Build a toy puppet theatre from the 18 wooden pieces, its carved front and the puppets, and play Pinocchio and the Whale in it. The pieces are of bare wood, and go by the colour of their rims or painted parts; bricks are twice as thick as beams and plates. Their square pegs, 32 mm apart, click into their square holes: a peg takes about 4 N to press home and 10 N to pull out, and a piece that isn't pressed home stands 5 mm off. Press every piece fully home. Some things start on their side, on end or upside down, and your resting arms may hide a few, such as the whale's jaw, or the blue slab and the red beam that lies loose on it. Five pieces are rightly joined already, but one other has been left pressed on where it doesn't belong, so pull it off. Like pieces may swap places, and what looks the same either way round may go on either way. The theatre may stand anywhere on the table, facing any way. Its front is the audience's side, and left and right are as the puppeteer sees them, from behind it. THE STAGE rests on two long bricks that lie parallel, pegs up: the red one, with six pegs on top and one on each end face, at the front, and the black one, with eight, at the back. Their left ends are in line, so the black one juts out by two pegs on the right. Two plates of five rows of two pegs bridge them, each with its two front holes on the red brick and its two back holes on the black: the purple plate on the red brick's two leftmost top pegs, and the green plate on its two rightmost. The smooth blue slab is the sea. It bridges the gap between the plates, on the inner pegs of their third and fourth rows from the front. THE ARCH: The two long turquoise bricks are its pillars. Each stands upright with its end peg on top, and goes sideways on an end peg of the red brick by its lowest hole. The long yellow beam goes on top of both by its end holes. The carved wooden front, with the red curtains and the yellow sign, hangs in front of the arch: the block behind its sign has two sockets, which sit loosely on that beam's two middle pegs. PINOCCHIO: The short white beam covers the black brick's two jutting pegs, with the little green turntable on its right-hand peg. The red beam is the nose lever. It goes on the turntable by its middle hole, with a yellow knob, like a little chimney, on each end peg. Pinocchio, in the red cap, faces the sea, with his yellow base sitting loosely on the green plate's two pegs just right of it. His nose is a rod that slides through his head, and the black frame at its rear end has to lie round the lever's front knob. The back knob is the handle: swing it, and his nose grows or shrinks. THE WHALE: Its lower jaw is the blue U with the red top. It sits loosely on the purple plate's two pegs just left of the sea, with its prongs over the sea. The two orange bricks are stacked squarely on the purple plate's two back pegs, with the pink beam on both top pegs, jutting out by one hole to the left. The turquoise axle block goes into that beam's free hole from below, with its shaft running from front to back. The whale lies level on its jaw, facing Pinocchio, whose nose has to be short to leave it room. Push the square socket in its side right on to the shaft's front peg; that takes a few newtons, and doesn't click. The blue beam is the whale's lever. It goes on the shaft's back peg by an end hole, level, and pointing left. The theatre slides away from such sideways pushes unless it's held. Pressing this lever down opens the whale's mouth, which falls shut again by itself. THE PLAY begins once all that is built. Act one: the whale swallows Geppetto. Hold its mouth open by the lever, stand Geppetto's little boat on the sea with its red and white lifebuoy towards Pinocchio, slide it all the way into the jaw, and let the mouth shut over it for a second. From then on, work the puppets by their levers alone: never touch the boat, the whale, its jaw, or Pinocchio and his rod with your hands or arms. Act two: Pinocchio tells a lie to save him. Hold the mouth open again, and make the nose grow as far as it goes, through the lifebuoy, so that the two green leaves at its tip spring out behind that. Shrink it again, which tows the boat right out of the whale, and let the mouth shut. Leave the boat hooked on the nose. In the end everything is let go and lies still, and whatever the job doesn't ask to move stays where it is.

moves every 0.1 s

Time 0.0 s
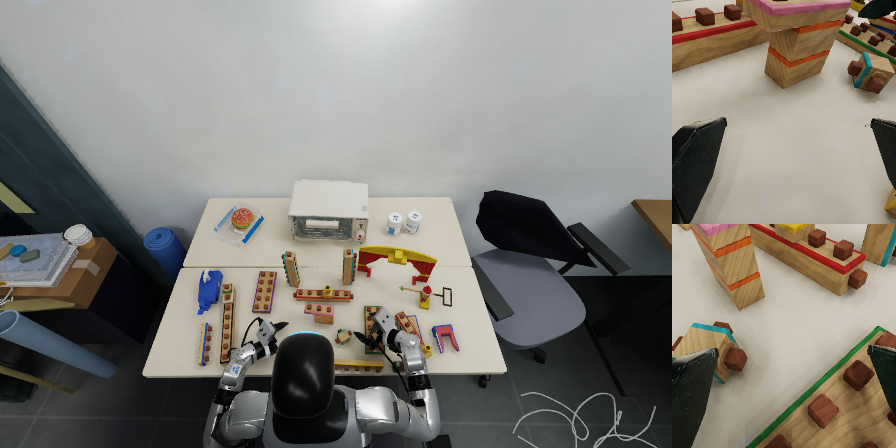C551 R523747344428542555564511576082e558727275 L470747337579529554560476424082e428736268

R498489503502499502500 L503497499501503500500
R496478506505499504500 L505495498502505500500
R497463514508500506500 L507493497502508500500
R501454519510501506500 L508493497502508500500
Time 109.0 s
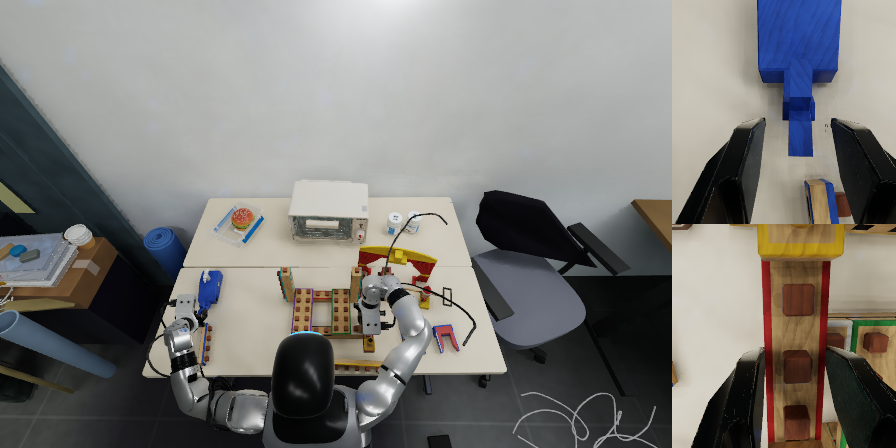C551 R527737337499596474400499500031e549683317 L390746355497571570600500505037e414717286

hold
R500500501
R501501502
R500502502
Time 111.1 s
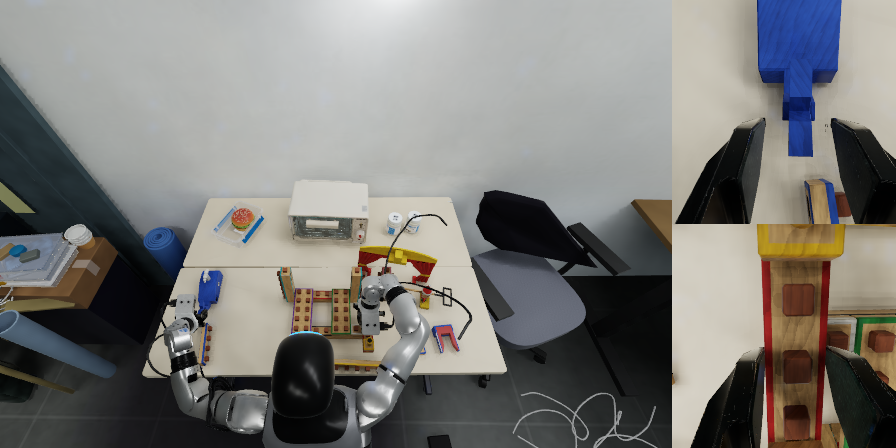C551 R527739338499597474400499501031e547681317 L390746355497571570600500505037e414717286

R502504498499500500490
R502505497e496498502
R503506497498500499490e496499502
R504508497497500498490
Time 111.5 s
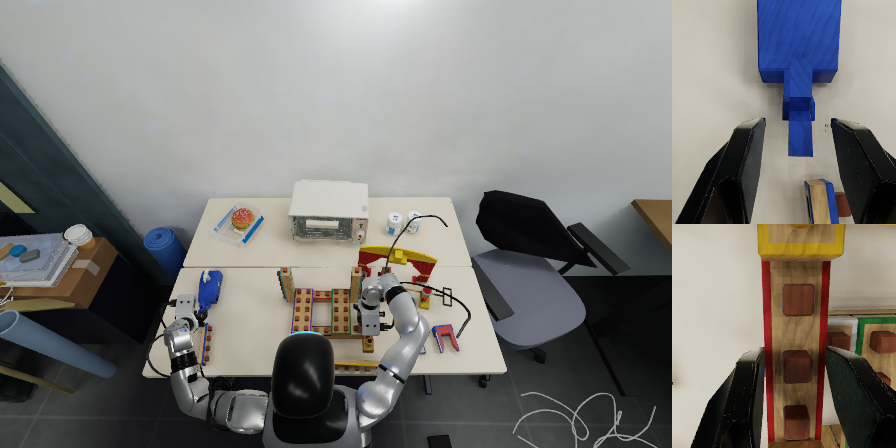C551 R527740338499597475400499501031e547680318 L390746355497571570600500505037e414717286

R503509497
R503507497
R503505497
R502505497
R502505497
R503505497
R503504496
R503504497
R502505497
R501502499499500500490
R499499501500500500490
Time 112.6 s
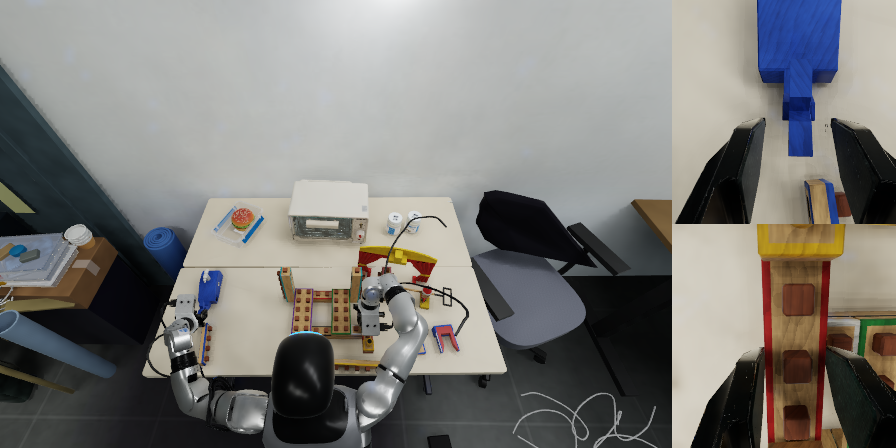C551 R527741338499596474400499500031e546681318 L390746355497571570600500505037e414717286

R500499500500500500518
R500500500500500500518
R500500500500500500513
hold
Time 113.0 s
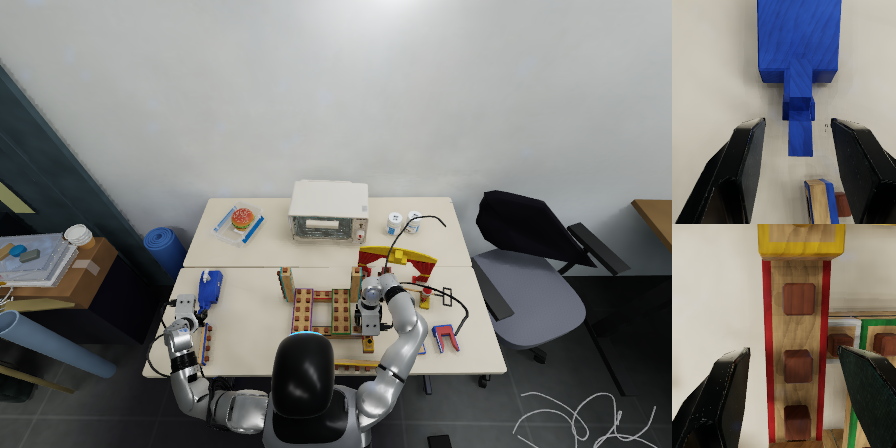C551 R527741338499596474400499500048e546681318 L390746355497571570600500505037e414717286

hold
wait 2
R500491502
R500482503
R499476504
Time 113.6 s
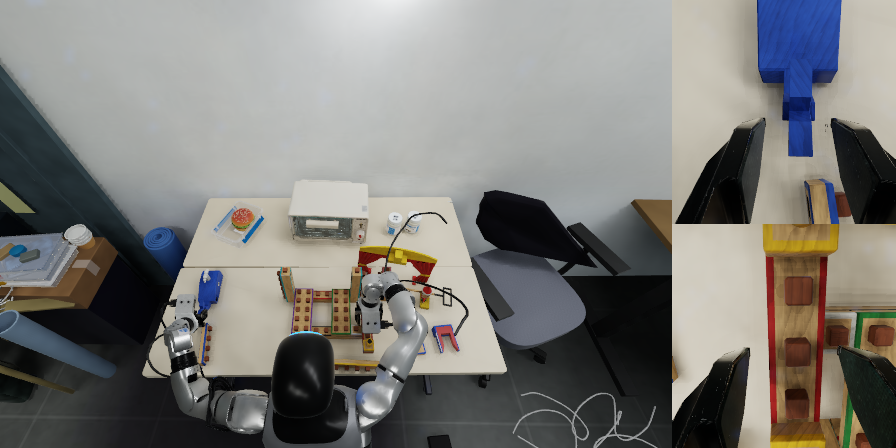C551 R527737339500597474400500500048e546679318 L390746355497571570600500505037e414717286

R499476503
R498484502500508509500
R498491500502515517500
R499494500503522524500
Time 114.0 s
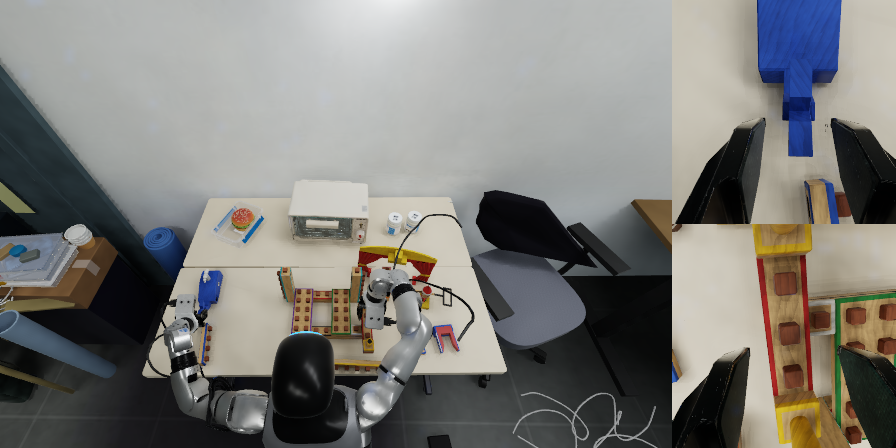C551 R528731339485596477402487512048e549677315 L390746355497571570600500505037e414717286

R498494500503524527500
R499492501502527528500
R501491501501529528500
R503490501498531527532
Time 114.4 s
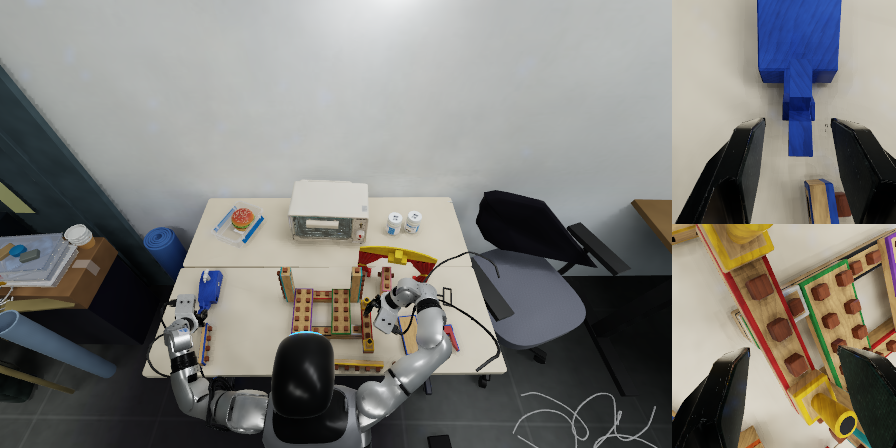C551 R529729339449586490421458544054e558679306 L390746355497571570600500505037e414717286

R505491501495532527532
R508493501491533524519
R512496500487534522500
R513500500483534519500
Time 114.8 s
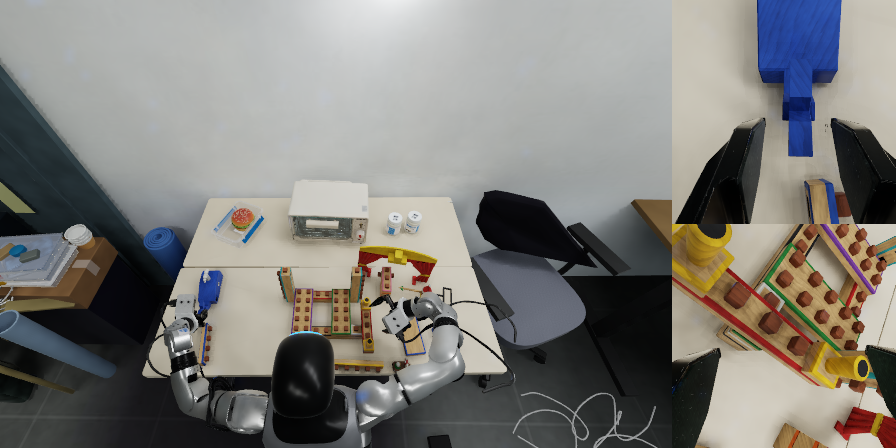C551 R533727339428569507458448574079e564681298 L390746355497571570600500505037e414717286

R513504500480534517500
R513506501477533516500
R513508501476533515500
R513508501475533515500
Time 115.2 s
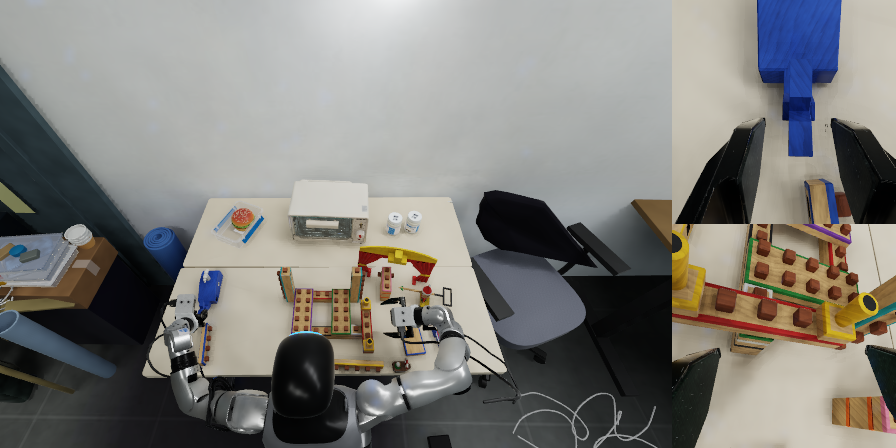C551 R538728340422559522500466594079e566681292 L390746355497571570600500505037e414717286

R512509501474534514500
R512509502475534514500
R512510503476534513500
R514513503477535511500
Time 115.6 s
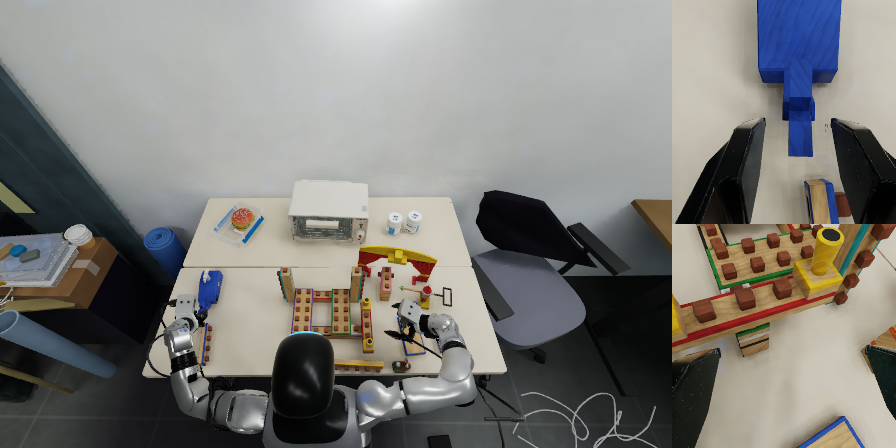C551 R542731341426556537542496590079e567681286 L390746355497571570600500505037e414717286

R516515503477537509500
R519519500479538504500
R521521498480538501500
R523523495481536495500
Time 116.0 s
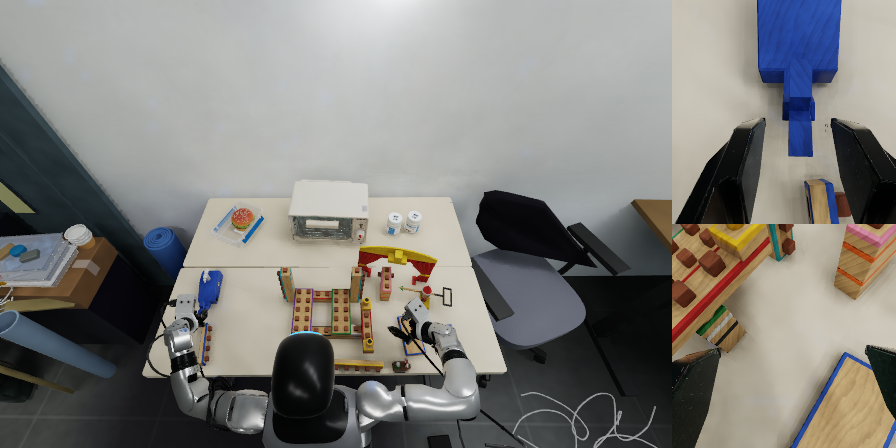C551 R550736342447565554579515559079e568681280 L390746355497571570600500505037e414717286

R525526492482535491500
R525524488484530487500
R524522486486526486500
R520517487489520487500e499495500
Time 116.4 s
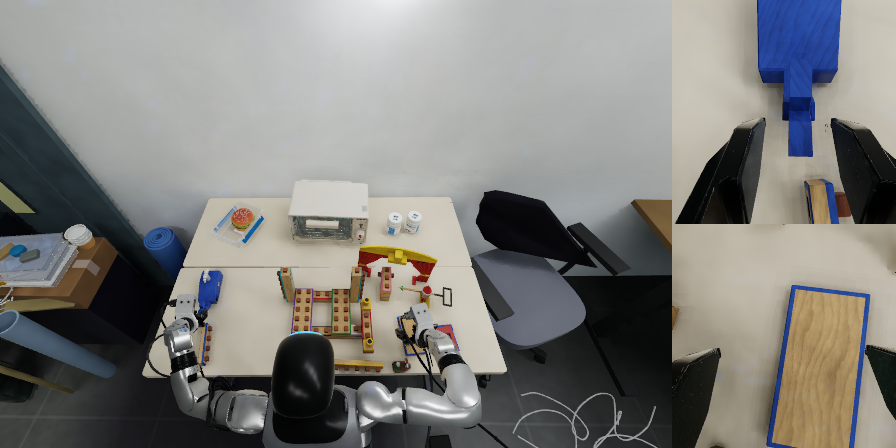C551 R560745339479581555597509524079e568681277 L390746355497571570600500505037e414717286

R516513488491515489500e499495502
R511508492494510491500
R506501499497507493500
R503503497497504496500
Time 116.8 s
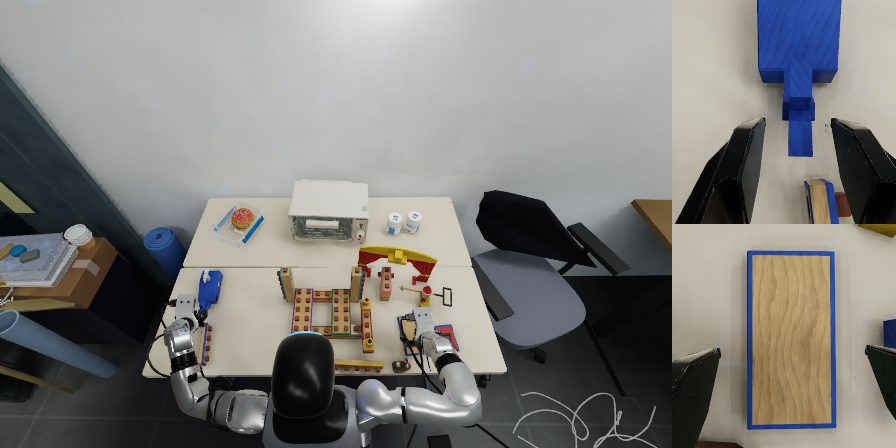C551 R564747336495586551599500511079e567680278 L390746355497571570600500505037e414717286

R501503497
R499501498
R499501498
R499501498
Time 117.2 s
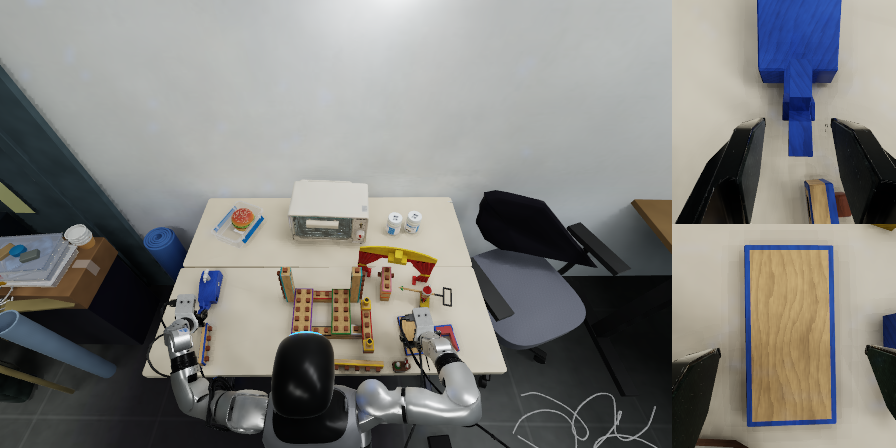C551 R564748336496586551599499510079e567680278 L390746355497571570600500505037e414717286

hold
hold
hold
hold
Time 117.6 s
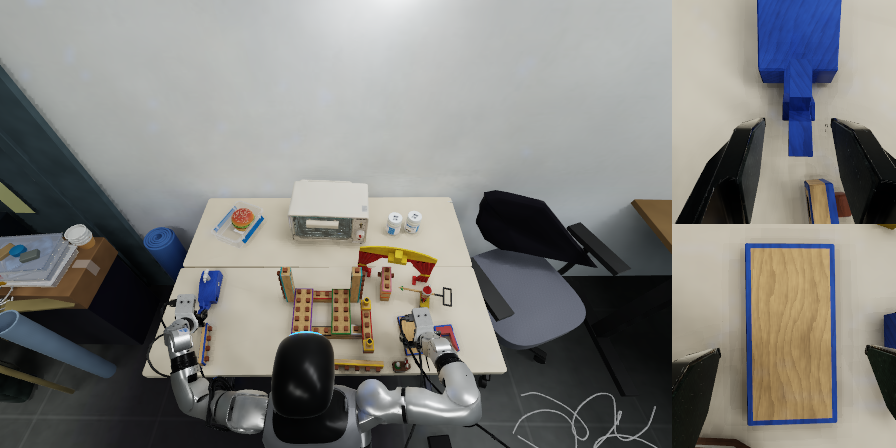C551 R564748336496586550599499510079e567680278 L390746355497571570600500505037e414717286

R501509503
R501517507
R502521509
R503520508
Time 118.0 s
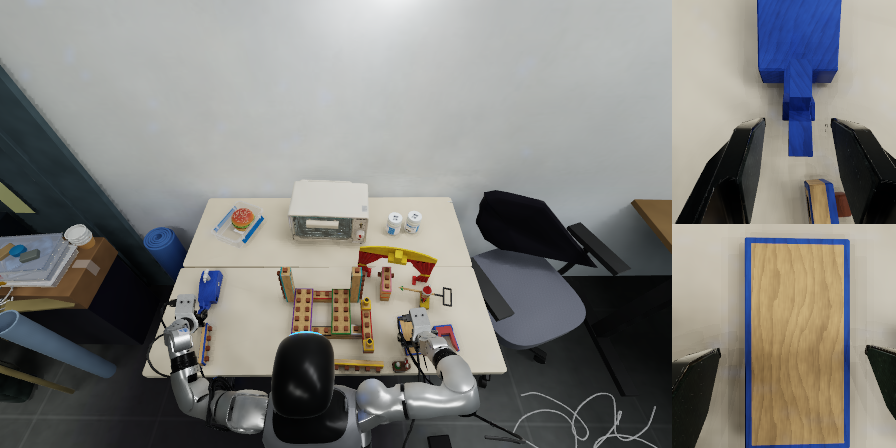C551 R564753338495587549599499511079e568681283 L390746355497571570600500505037e414717286

R503515506
R503511505
R503507503
R502505501
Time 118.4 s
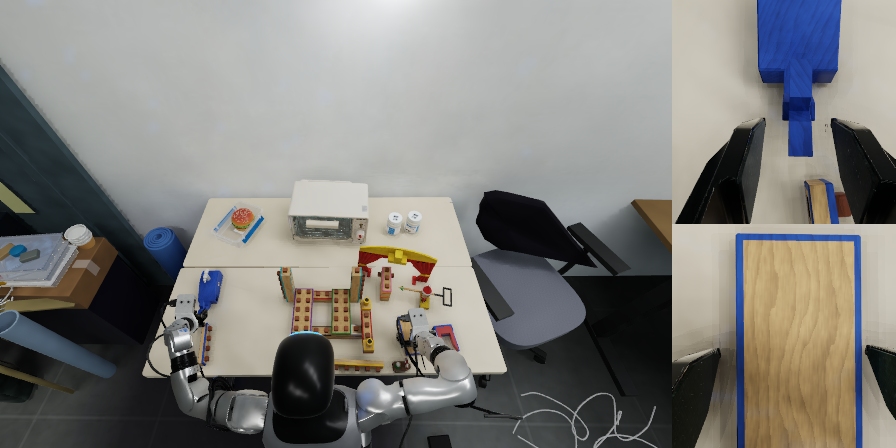C551 R564757339495586550599499511079e567682287 L390746355497571570600500505037e414717286

R502503500501501500470
R502502500501501500470
R501501500500501499482
R501501499500500499487
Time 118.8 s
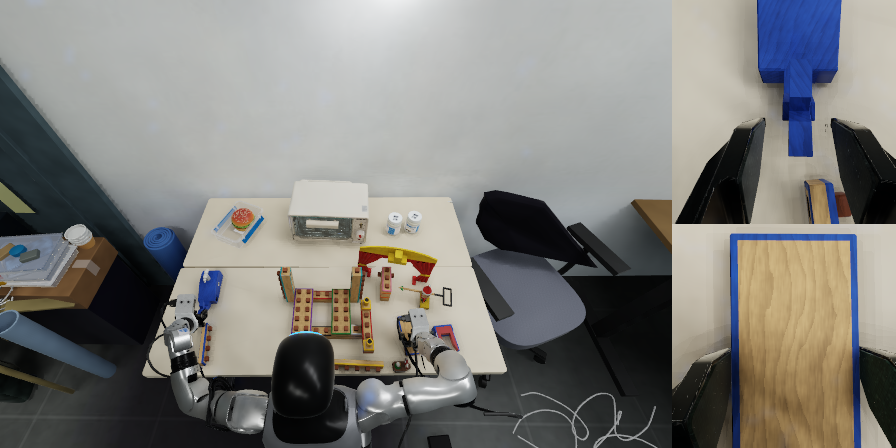C551 R564757340496586551600499510063e567682287 L390746355497571570600500505037e414717286

R501501499500500500487
R500501499500500500487
R500492499
R501484499
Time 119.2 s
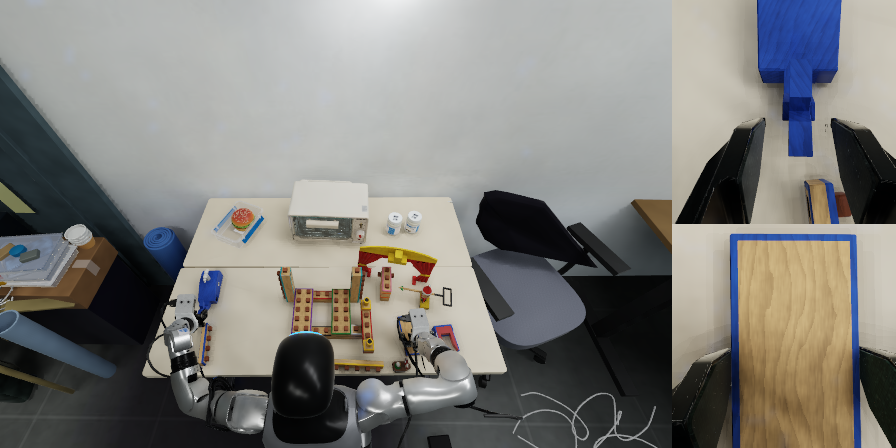C551 R564756339496586551600499509063e567682286 L390746355497571570600500505037e414717286

R499479501501495499490
R498479502502489498490
R495479503504479497490
R493477505506471497490
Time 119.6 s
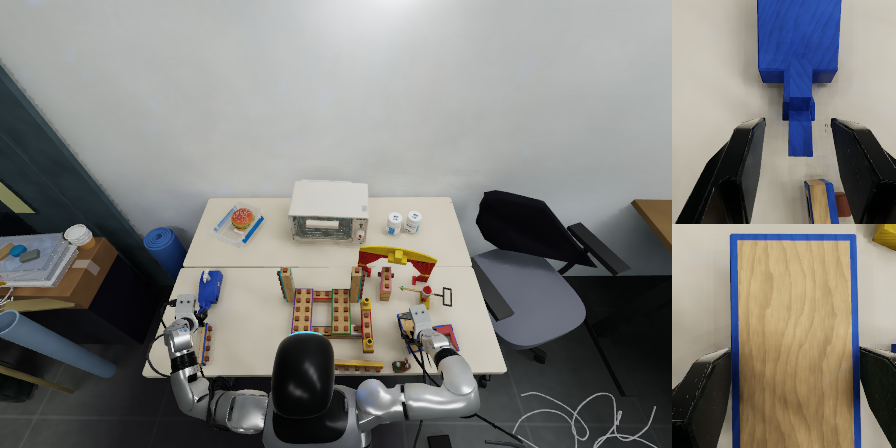C551 R563749339489585552597498524063e568680281 L390746355497571570600500505037e414717286

R484471507509464500490
R478466507511461502490
R468459506513461505490
R461455504514461507490
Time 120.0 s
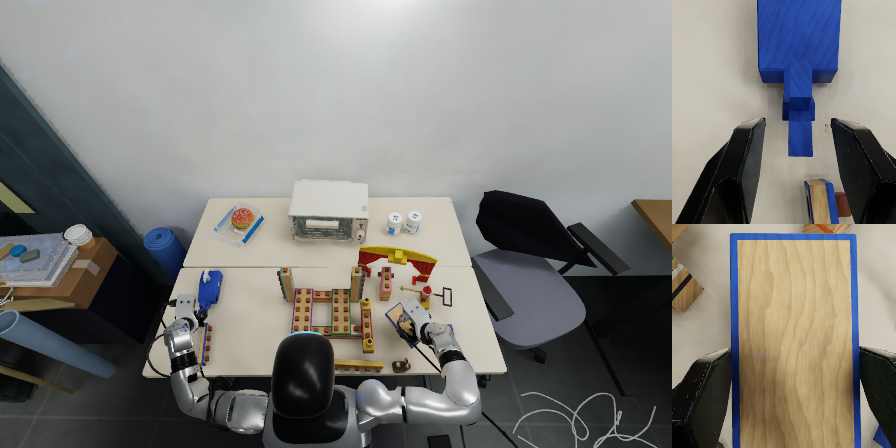C551 R554737341461577551577498563063e567680278 L390746355497571570600500505037e414717286

R456456503514464506490
R455459502514467505490
R450465501513470503490
R445470502512471501490
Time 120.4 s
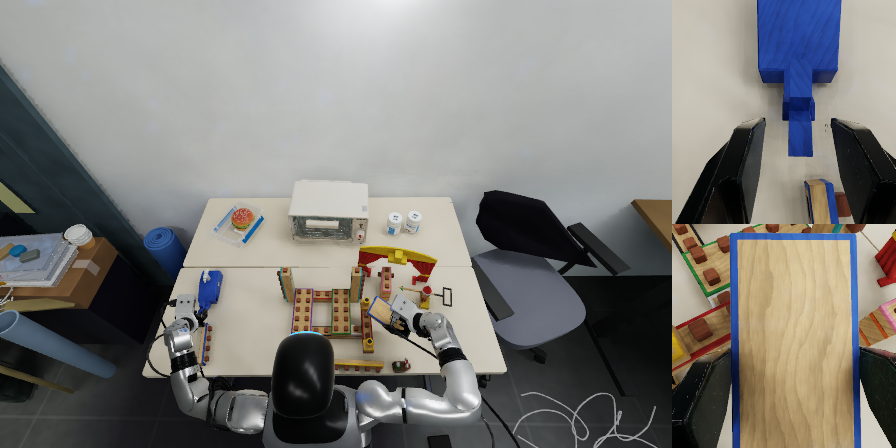C551 R538724341438567542548490587063e567679279 L390746355497571570600500505037e414717286

R436478502509471499490
R431484501506472499490
R434493500499478500490
R438500499494484501490
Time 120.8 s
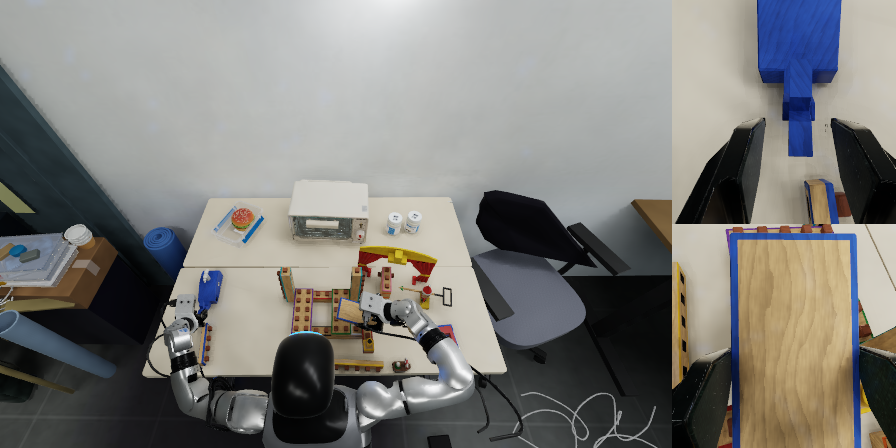C551 R514721341428566521518488598063e565679291 L390746355497571570600500505037e414717286

R441510504492488499490
R443518510493490496490e477511556
R452525523497493489490e468515557
R460526534502496485490
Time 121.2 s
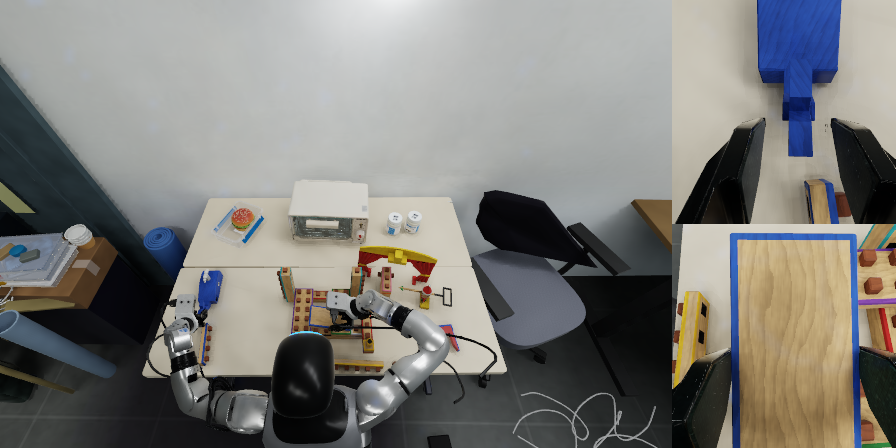C551 R494731342432573502502499600063e556682310 L390746355497571570600500505037e414717286

R475520536503498481490
R489521530499501480490
R501518520499503486490
R503516512500502492490
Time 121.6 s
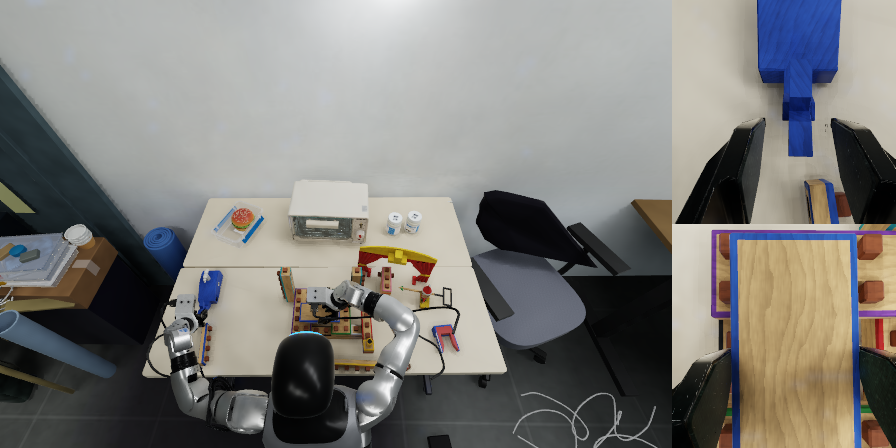C551 R488740349448585500500501600063e542684321 L390746355497571570600500505037e414717286

R503507508502501498490
R500501505
R499496504
R499495504
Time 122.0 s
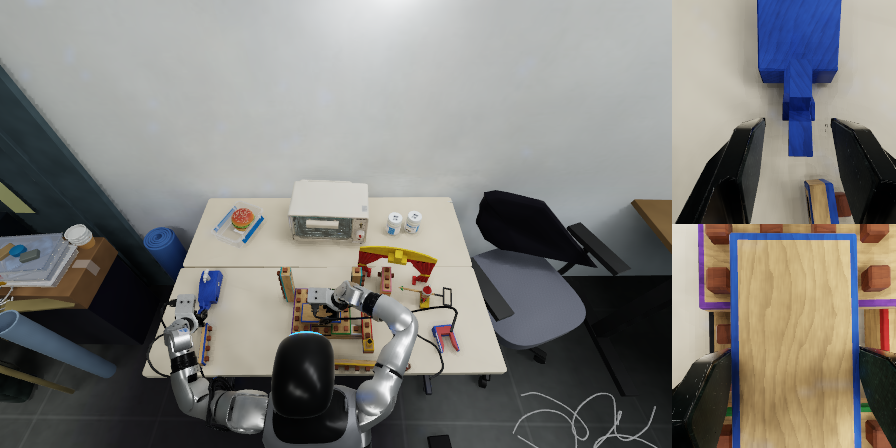C551 R489742350449586500501501600063e542685321 L390746355497571570600500505037e414717286

R499495504
R499495503
R499496503
R499496502
R500497502
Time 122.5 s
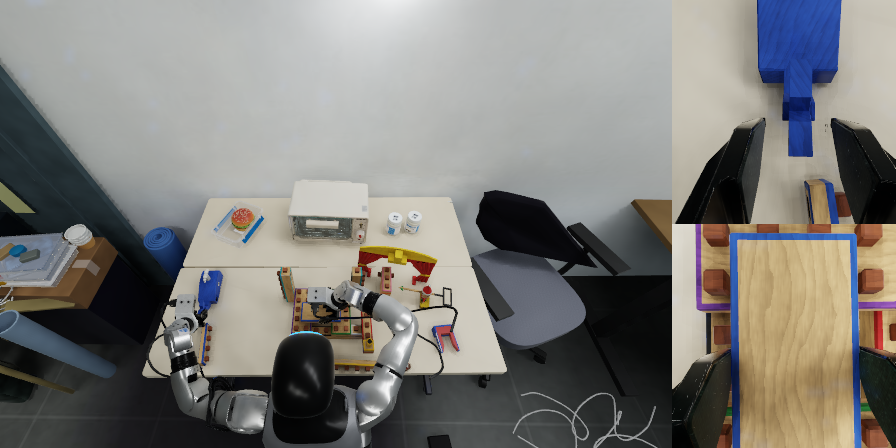C551 R489742350449586501501500600063e542685321 L390746355497571570600500505037e414717286

R500498501
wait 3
R501501500
R502503500
R502504500
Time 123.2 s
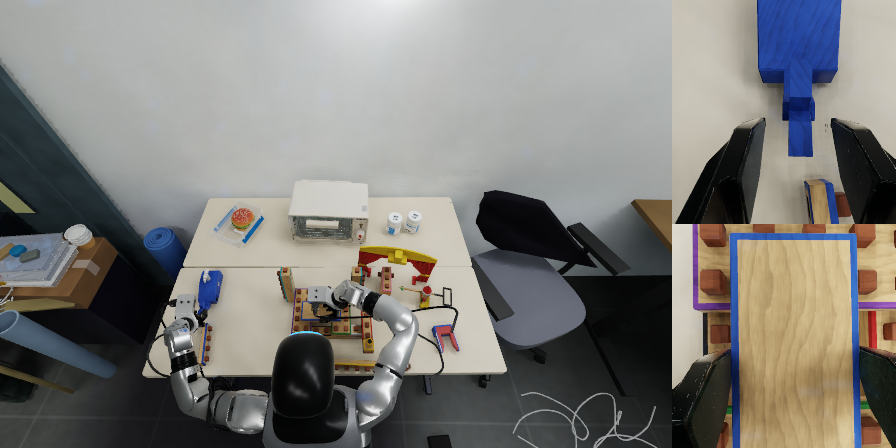C551 R489741351448586502500498600063e542685321 L390746355497571570600500505037e414717286

R501504499
R501505499
R501506499
R501505499
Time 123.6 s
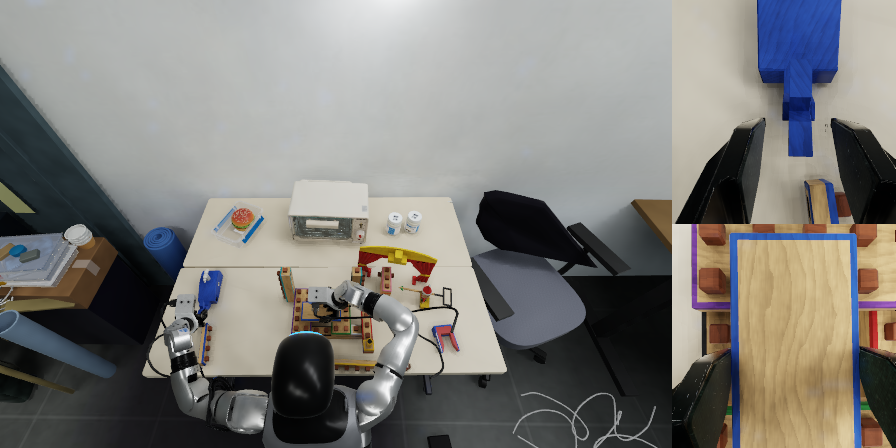C551 R489742351448586502500498600063e542685321 L390746355497571570600500505037e414717286

R501504499
R500504499
R500504499
R500504499
R500503499
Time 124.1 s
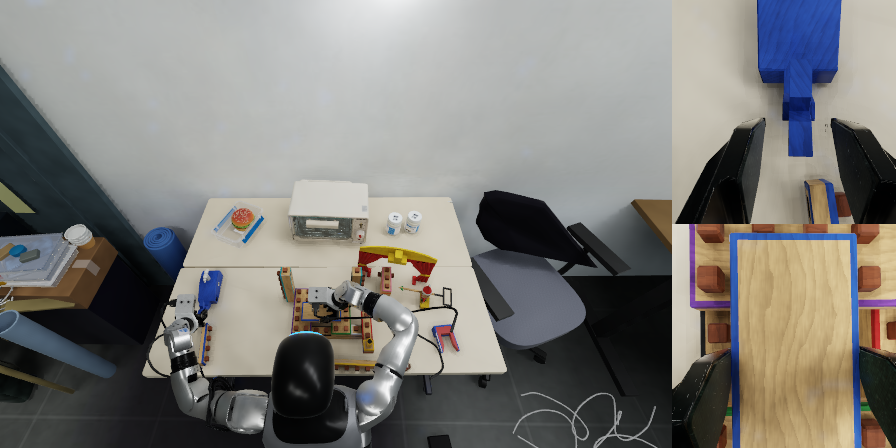C551 R489742351448586501501499600063e542686321 L390746355497571570600500505037e414717286

hold
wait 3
R501502499499500500490
R501503499
R502505498498500499490
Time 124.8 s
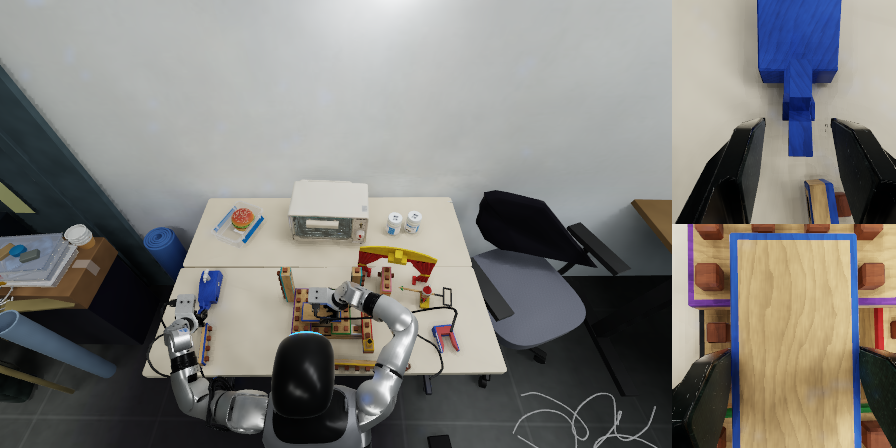C551 R489743351448586501501499600063e542686321 L390746355497571570600500505037e414717286

R503506498
R503506498498500498490
R504507497498501498490
R505508496497501497490
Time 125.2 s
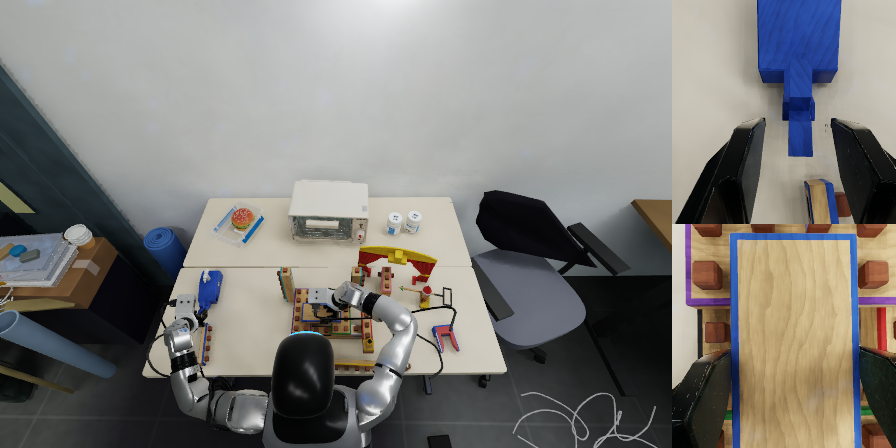C551 R489744351449586501500499600063e542686321 L390746355497571570600500505037e414717286

R506510495497501497490
R506510495497501497490
R505509495497501497490
R506509495497501497490
R505509495497501497490
R505509495497501497490
R505509495497501497490
R505509495497501497490
R505509495497501497490
R509515492495501496490
R512521490494502494490
R513522490494502494490
R513522489493502494490
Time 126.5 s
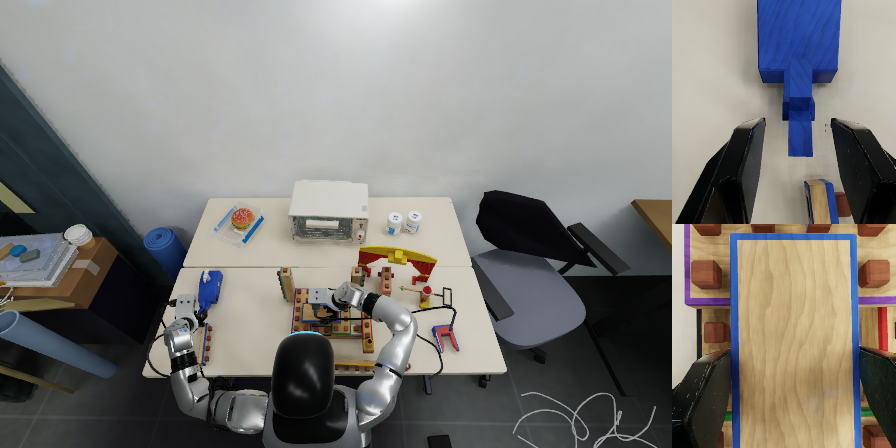C551 R489744351448586501500499600063e542687321 L390746355497571570600500505037e414717286

R514524488493502493490
R515525487492502492490
R517526486492502491490
R517525486492502492490
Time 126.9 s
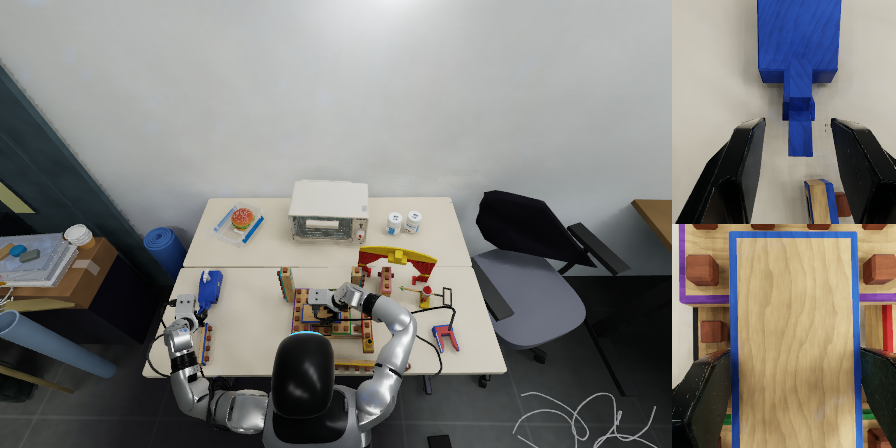C551 R489746351449586501501499600063e541687322 L390746355497571570600500505037e414717286

R518527485491503491490
R520529484491503491490
R522530483490503490490
R521530483490503490490
R521530484491503490490
R521529484491503490490
R521529484490503490490
R522529484490503490490
R521529484491503490490
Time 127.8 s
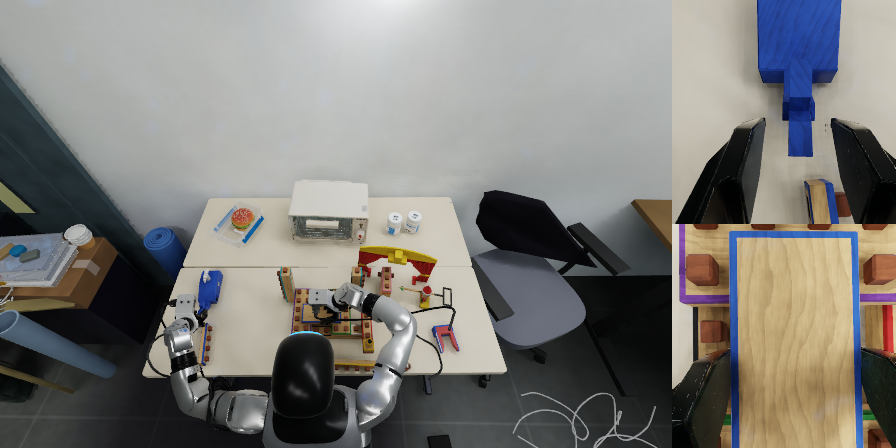C551 R489746351448586501500499600063e542687322 L390746355497571570600500505037e414717286

R521529484491503490490
R521529484491503490490
R512517491495502494490
R503504499499501498490
R500501499499500500490
R497498500500500501490
R498499499500500501518
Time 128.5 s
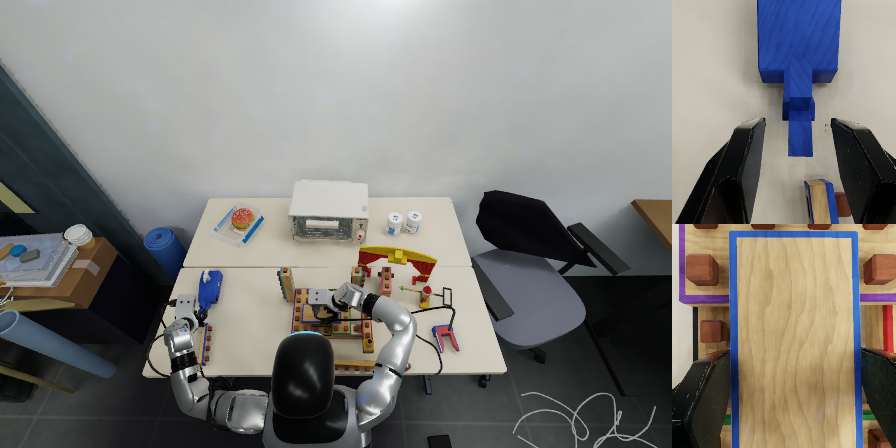C551 R489746351449586501501499600065e541687322 L390746355497571570600500505037e414717286

R500500499499500500518
R499500499499500500513
hold
hold
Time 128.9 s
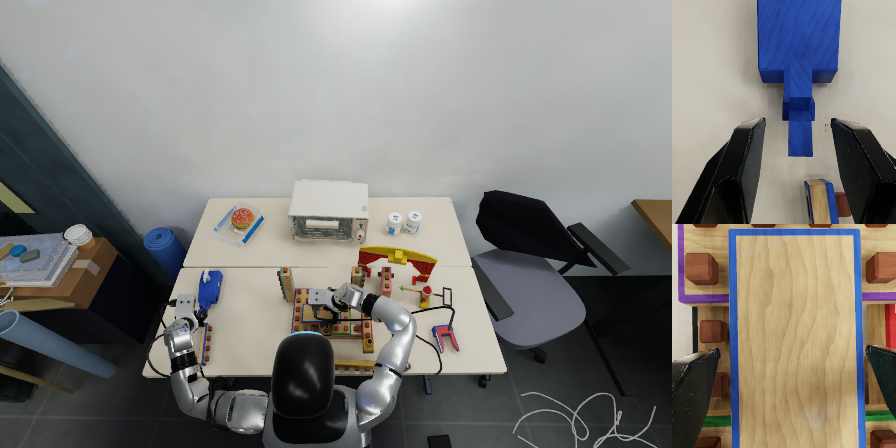C551 R489746351449586500501500600080e541688322 L390746355497571570600500505037e414717286

hold
hold
R503491499
R506483499
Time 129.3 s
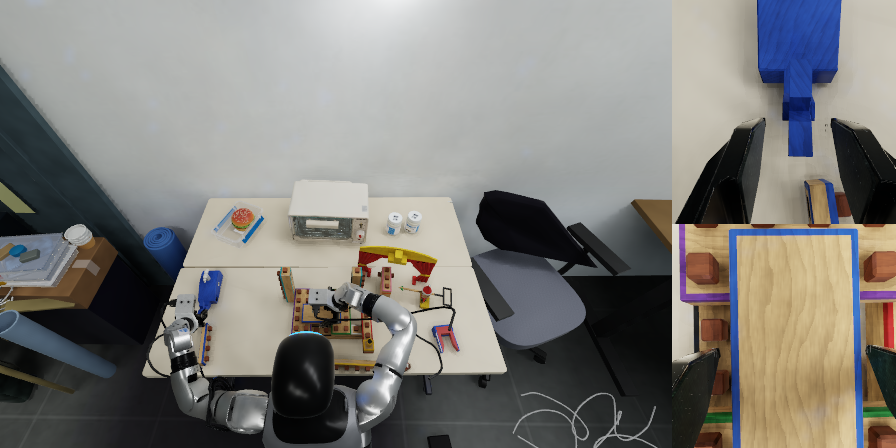C551 R490745351449586501501500600080e542687321 L390746355497571570600500505037e414717286

R508477499
R508476499
R507477497505501507500
R508478495509502514500
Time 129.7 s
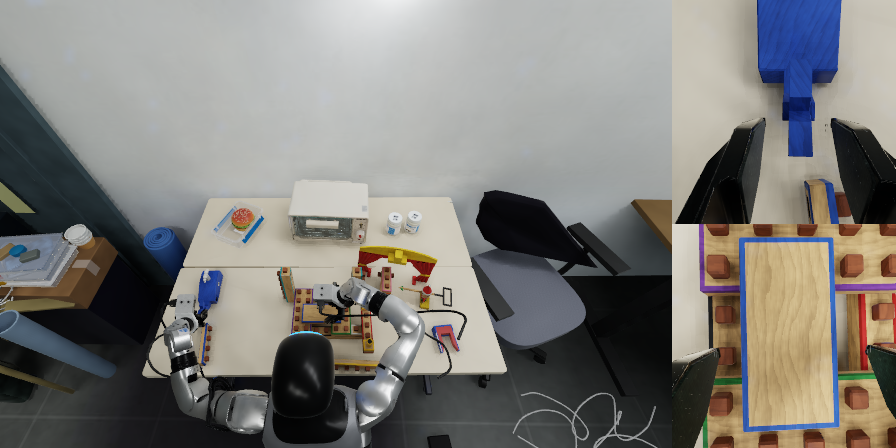C551 R494737351446584504503496600080e547683317 L390746355497571570600500505037e414717286

R514475491512503519500
R519472486511503519500
R531470489510504516500
R539471491508503513500
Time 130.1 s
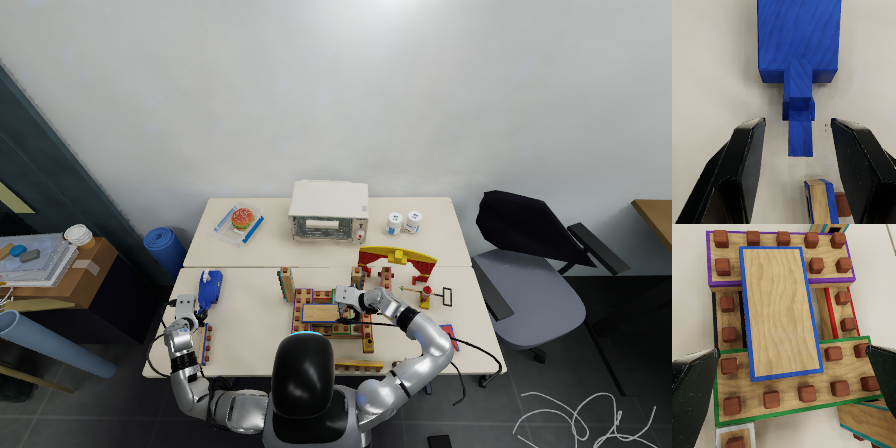C551 R505727349431570519513485598080e560682304 L390746355497571570600500505037e414717286

R549479497506502510500
R553487501506502508500
R555500502507504507500
R555510499507506507500
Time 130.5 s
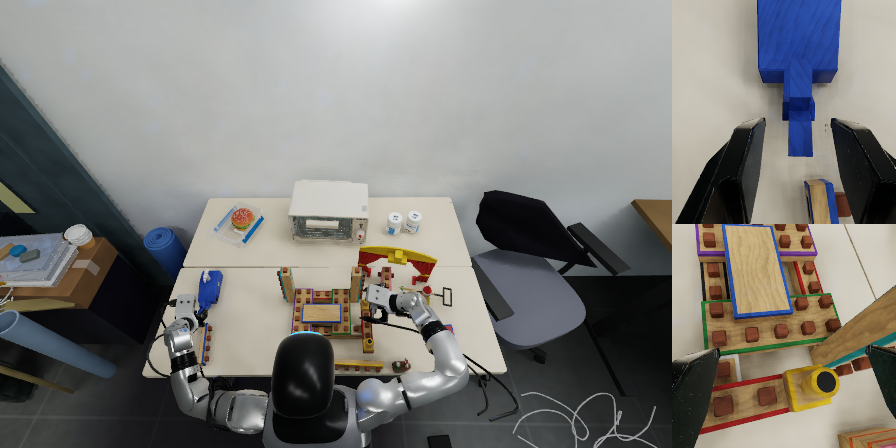C551 R524724349426562528519480596080e566682293 L390746355497571570600500505037e414717286

R556518491508514508500
R559521487508521510500
R552516487498526514500
R545510490488526519500
